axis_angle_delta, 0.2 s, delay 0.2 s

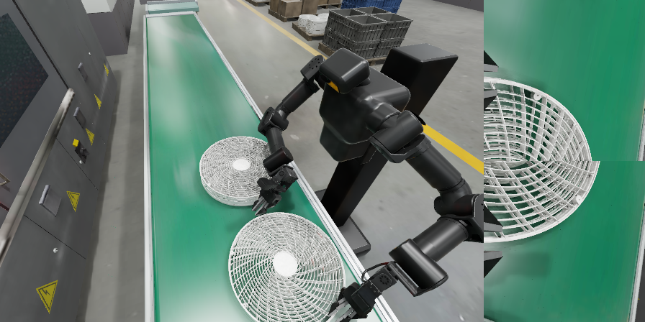R 439 138 112, 67 16 -72, 24 -97 0, 18. L 330 582 111, 68 16 -72, 24 -97 1, 18. Camera 655 615 973, -20 -66 -72, -95 30 0

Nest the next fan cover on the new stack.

right position: -0.8 -0.2 2.2; rotation: 0.70 -0.69 0.19 0.6; gripper: 5.0
left position: -0.9 -0.1 2.2; rotation: 0.92 -0.39 -0.03 0.2; gripper: 5.0
